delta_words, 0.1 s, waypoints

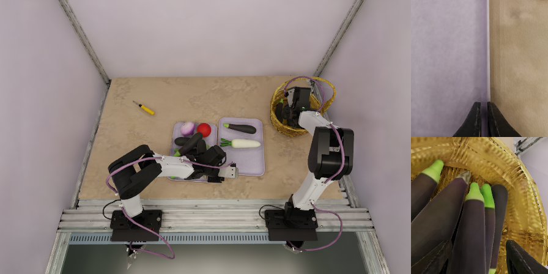R 413 845 634, 34 68 65, 87 -49 7, 48. L 76 934 351, 59 79 17, -7 26 -96, 9. Camera 954, -1 87 49, 100 1 0

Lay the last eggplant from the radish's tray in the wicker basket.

R left 25 up 44 near 27 tipaway 7 ccw 16 tipleft 3 open 1 L left 3 down 5 near 3 tipnear 1 tipleft 1 close 6
